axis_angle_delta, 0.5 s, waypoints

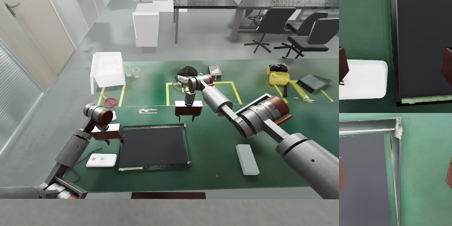R 616 -111 119, 1 0 -100, 1 -100 0, 78. L 465 317 98, 0 -7 -100, 4 -100 7, 77. Base. Camera 64 0 890, 62 0 -79, 0 -100 1

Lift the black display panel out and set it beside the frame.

right position: 1.6 0.1 -1.3; rotation: -0.25 0.45 -0.86 0.9; gripper: 7.6
left position: 0.0 -0.1 -1.7; rotation: -0.88 0.29 0.37 0.2; gripper: 7.6
base: 0.0 0.0 0.0
